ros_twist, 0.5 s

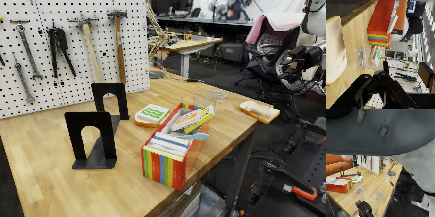R 341 -262 172, 26 95 -19, 0 20 98, 50. Camera 132 528 392, 65 -59 -48, -68 -74 -1

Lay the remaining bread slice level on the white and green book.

twist: {linear: {x: -0.064, y: -0.053, z: -0.194}, angular: {x: 0.18, y: 0.00, z: -0.29}}
gripper: {position: 0.050}
